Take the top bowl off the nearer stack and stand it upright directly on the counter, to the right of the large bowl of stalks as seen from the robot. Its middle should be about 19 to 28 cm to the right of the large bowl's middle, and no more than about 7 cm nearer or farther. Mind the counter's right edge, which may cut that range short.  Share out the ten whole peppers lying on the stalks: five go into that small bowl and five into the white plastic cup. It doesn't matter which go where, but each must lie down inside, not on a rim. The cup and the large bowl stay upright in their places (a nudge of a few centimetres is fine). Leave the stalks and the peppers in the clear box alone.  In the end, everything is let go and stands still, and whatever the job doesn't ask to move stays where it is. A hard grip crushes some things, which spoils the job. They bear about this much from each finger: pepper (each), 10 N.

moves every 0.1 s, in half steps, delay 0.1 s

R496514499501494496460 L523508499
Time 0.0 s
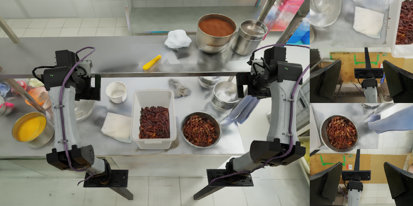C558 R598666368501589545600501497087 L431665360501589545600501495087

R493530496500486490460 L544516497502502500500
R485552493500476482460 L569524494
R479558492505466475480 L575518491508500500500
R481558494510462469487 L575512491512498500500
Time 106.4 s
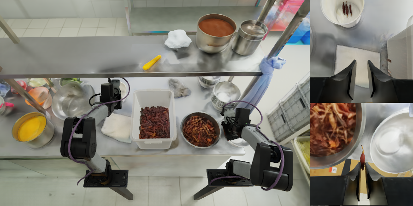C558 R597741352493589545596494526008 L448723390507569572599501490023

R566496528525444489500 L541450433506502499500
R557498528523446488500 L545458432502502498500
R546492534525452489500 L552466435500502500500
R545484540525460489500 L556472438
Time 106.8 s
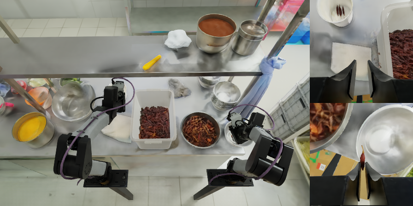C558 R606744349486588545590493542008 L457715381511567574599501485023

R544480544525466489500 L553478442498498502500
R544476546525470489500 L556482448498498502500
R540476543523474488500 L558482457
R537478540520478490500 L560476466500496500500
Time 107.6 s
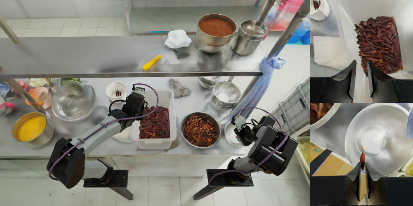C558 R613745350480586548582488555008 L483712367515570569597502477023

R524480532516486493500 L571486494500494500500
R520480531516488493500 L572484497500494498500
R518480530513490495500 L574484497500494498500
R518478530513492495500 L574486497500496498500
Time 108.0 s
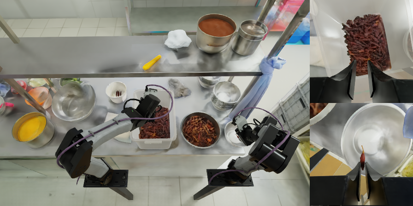C558 R613746350480585548581487558008 L496712365515572567597503476023

R518478530513492495500 L573488495
R518478530513494495500 L573488493498496500500
R514482523511496496500 L575488493
R507488514507496497500 L575488495498496500500
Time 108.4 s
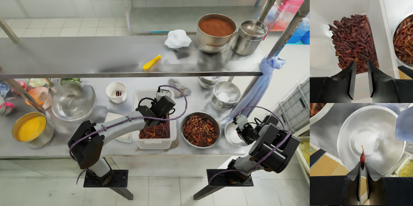C558 R615744352480584551579483559008 L511711364516574566596502474023

R504494509 L573492493498498500500
R505496507 L571494492498498502500
R504498503 L571496492498498502500
L573502491497498504500
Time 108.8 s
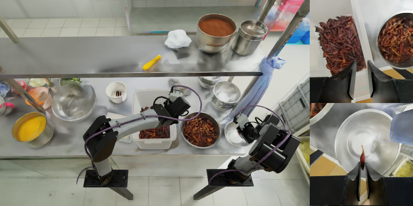C558 R615743353479583552578482560008 L525711362518575564596501472023

L571510490495500503500
L568514490495500503500
L561528490493500505500
L561538490493500505500
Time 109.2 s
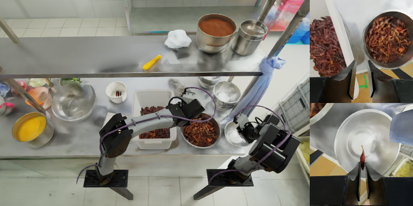C558 R615743353479583552578482560008 L539714360519577561595501469023

L559546490493500505500
L553556489491502506500
L550562488489502504500
L547562489489504504500
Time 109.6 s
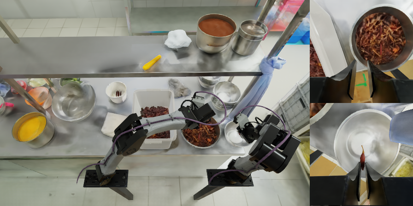C558 R615743353480583552578482560008 L549723358517579558595503468023

L548566487487504503500
L552568486487506501500
L548566484487506501500
L532548484487504501500
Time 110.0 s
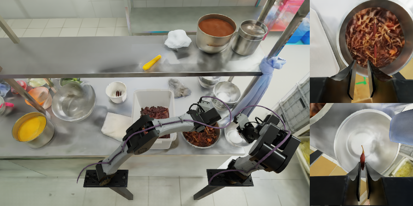C558 R615743353480583552578481560008 L556734357517582554594503466023

L529538488490504500500
L524532491490504500500
L524532491492504500500
L521534488491504502500
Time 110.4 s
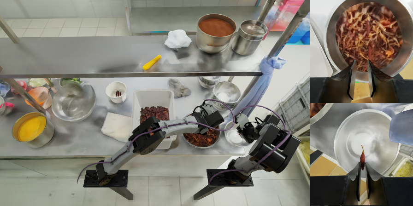C558 R615743353480583552578481560008 L561739356518584552594502465023

L515532487491504502500
L513526488491502502500
L510522490491502502500
L510520492492502500500
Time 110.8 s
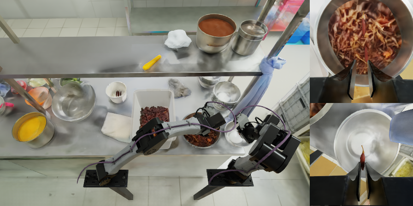C558 R615743353480583552578481560008 L563743356518585550593502464023

L508522489493502503500
L508522489493502503500
L506518491493502503500
L502514492493502503500
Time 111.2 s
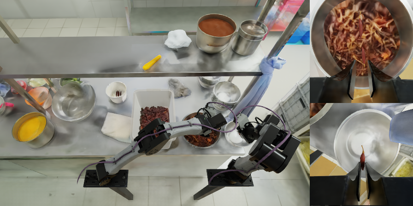C558 R615743353480583552578481560008 L565745355518585549593502464023

L499510494494502501500
L499508494
L499508496
L497508495
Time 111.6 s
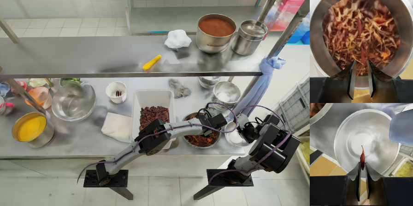C558 R615743353480583552578481560008 L565745355518586548593501463023

L497508495
L496506497
L496506499
L496506501
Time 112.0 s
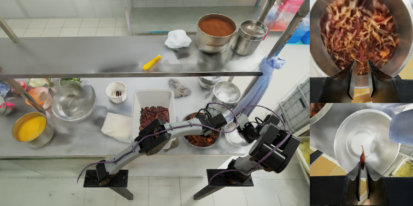C558 R615743353480583552578481560008 L565745354519586547593500463023

L496506501
L496506499
L496504499
L496504499
L496502499
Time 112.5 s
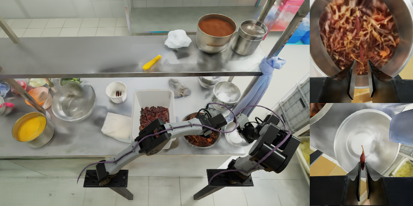C558 R615743353480583552578481560008 L565746354518587547593501463023

hold
L496502499
L496502499
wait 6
L507518506
L512540511502500498500
L511550508
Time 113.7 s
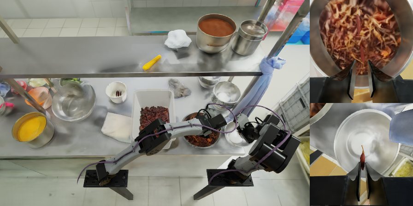C558 R615743353480583552578481560008 L564748354517587546593502463023

L511546504
L515532505504500493500
L519520508506500491500
L521520508506500491500
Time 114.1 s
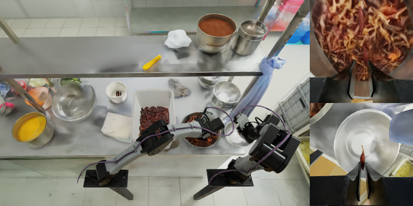C558 R615743353480583552578481560008 L563755353515588545593503463023

L513524505503500495500
L513520507503500495500
L513512507503500495500
L513506507503500495500
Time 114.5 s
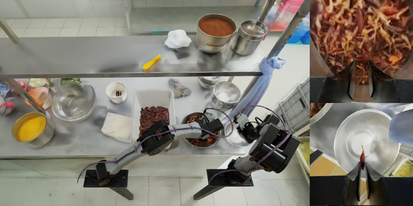C558 R615743353480583552578481560008 L563757353515588546593503463023

L513506507503500495500
L513506507503500495500
L513506507503500495500
L511506506
L509506506
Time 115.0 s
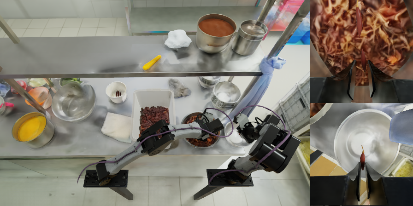C558 R615743353480583552578481560008 L564757353517587546593502463023

L505506503502500498485
L504504503502500498485
L502504502502500500490
L496506499
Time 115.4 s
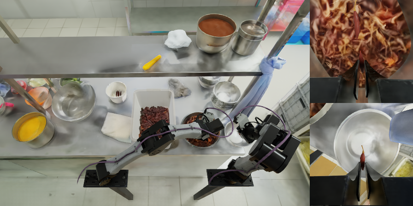C558 R616743353480583552578481560008 L565757354518586547593501463009

L496484499
L494464499
L490426498
L489390496
L476352499504498501500
L479356502
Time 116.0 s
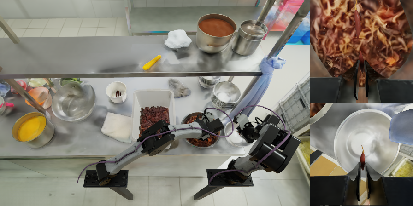C558 R616743353480583552578481560008 L563756353515588546593503463009

L474328507510496492500
L480356508510496492500
L453356511511494494500
L430358512515494495500
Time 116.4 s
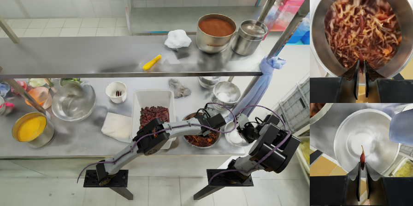C558 R616743353480583552578481560008 L562741354518586548593501463009

L408348518517490495500
L435362525518492492500
L440354534521492488500
L428362530522492490500
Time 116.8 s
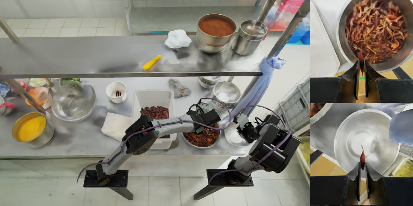C558 R616743353480583552578481560008 L552728355516583553594503467009

L412358529522492490500
L437372526521494488500
L467394522519496488500
L487424514514498491500
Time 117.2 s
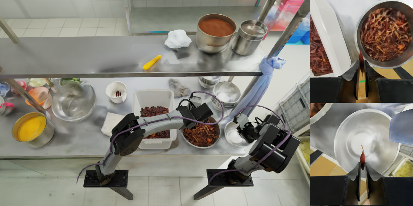C558 R616743353480583552578481560008 L542717358516579559595503470009

L491448506509500496500
L491450504507500495500
L491450504507500495500
L491450504507500495500
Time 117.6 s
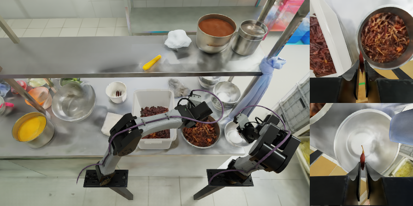C558 R616743353480583552578481560008 L542716359516579560595503470009

L491456502505500495500
L494470501
L494488501
L494504499
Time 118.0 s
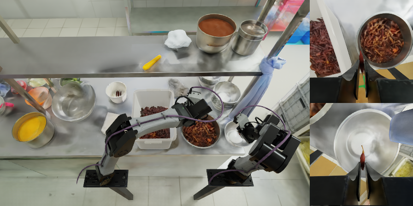C558 R616743353480583552578481560008 L541710359519576562595501470009

L496506499
L500504502
L502504502
L504502503
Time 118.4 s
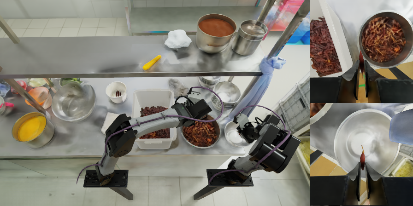C558 R616743353480583552578481560008 L540710359517577562595502470009

L504502501
L504502501
L504502501
L504502501
L504502501
L504502501
L504504501
L502506500
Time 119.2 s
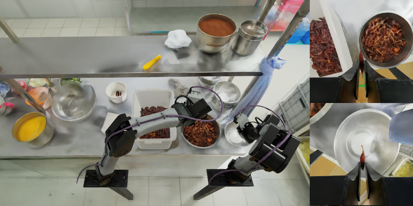C558 R616743353480583552578481560008 L541710359518576562595502470009

L502506498
L502506498
R499518506 L475506503500498500500
R498534510502500502500 L447506507502496500500
R495556513 L420506510504496499500
R491570514503500505500 L410488512507496495500
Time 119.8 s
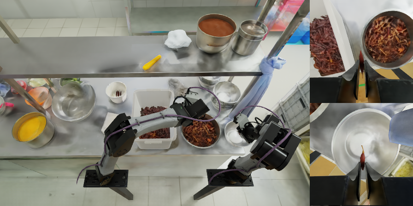C558 R616747354480583552578482560008 L533715360512578561596506472009

R488574518 L419466514511498488500
R489570524506498501500 L427462516513498484500
R490556529508500500500 L428474514511500486500
R492546527508500500500 L426484511510500490500
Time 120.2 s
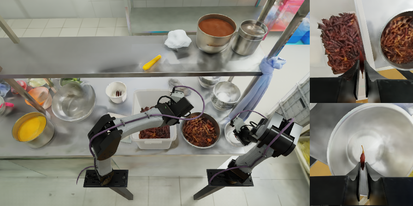C558 R615759355478583551578484561008 L518712363511576564597506477009

R494526519506502499500 L426486511508500489500
R494514511 L426484511510502490500
R491504506504502501507 L426484511510502490500
R488506500501502504507 L428484512510502490500
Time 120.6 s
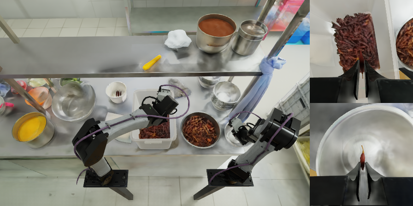C558 R616761358479582554578480560009 L503712365509574566598506480009

R484486487499502504505 L430484512510502490500
R483464474497500505500 L429486510510504490500
R486434470 L437488507510504492500
R490414469499502504500 L448490505510506492500
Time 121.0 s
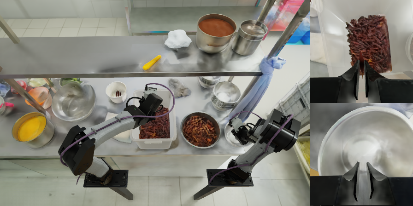C558 R616757358481581555578478559014 L489711367508572569599505484009

R485414462496500507500 L460490506508506491500
R481444465492498511500 L477492503508508491500
R457454481489510514500 L468492506508506491500
R434454494490522516500 L456494507510506492500
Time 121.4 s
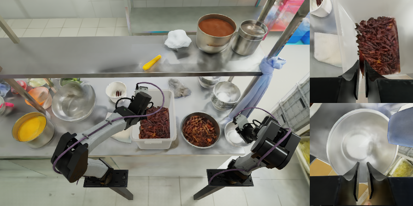C558 R616746355482581556579478557014 L481711369508571570599505484009

R441458498491524512500 L460494506508504491500
R437470499489536514500 L455494509510506492500
R429490496484546517500 L454498515510506492500
R416494501482554517509 L438506522510506492500
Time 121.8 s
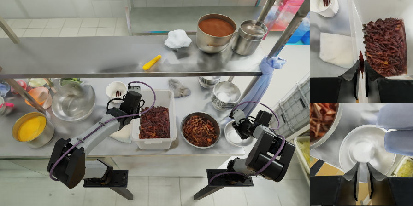C558 R606739359484581556585483550014 L471712371506571570599504487009

R419490508485560515509 L439508530512506492500
R429492516487568512506 L448512536514508493500
R436494523490570510500 L455516542514510493500
R443494539494570507500 L461522551514512493500
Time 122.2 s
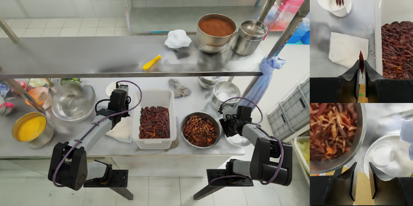C558 R590739360489586550594493533023 L457715376503570572600504492009

R446496554499570506500 L466534556511512494500
R446498562501570506500 L474542558511514494500
R444498564503568507500 L479542561511514494500
R450498561505562505500 L484542568513512495500
